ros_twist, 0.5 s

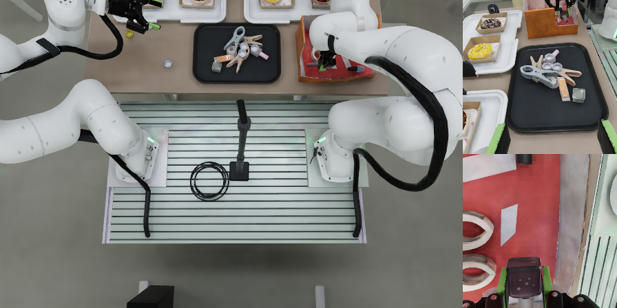R 271 -322 55, -14 1 -99, -99 -3 14, 34. L 352 251 216, -2 -90 -44, -100 2 0, 88. Camera -315 8 1108, 22 1 -98, 1 -100 -1

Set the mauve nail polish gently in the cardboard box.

right_twist: {linear: {x: 0.000, y: 0.000, z: -0.035}, angular: {x: 0.00, y: 0.00, z: 0.00}}
right_gripper: {position: 0.000}
left_twist: {linear: {x: 0.000, y: 0.000, z: 0.000}, angular: {x: 0.00, y: 0.00, z: 0.00}}
left_gripper: {position: 0.088}
